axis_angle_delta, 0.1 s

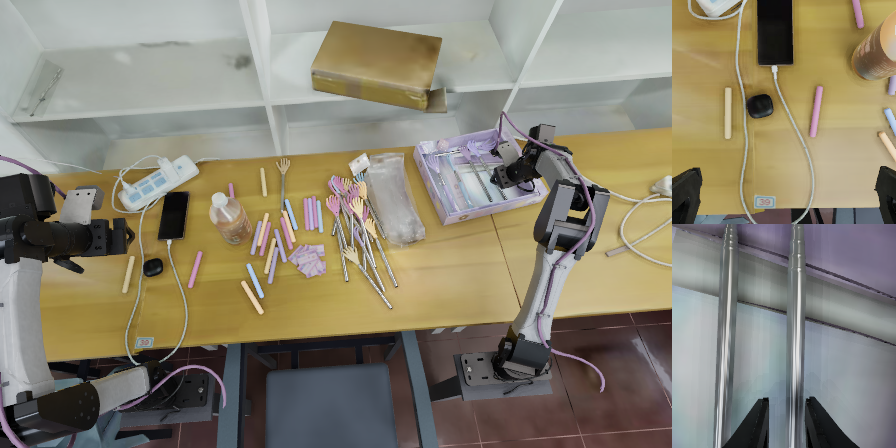R 532 -530 34, 39 16 -91, 31 -95 -4, 18. L 274 440 313, 46 0 -89, -1 -100 0, 90. Camera -85 -15 974, 47 -1 -88, -7 -100 -2

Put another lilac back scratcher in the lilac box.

right position: -0.6 1.2 10.5; rotation: -0.35 -0.93 -0.08 7.1; gripper: 1.7
left position: 0.0 0.0 0.0
